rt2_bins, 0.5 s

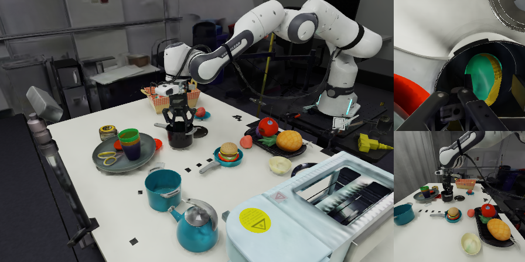R 725 -276 69, 2 7 -100, -73 68 3, 47. Camera 1254 546 622, -52 -69 -50, -80 60 -1

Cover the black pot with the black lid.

0 117 122 166 128 126 118 120
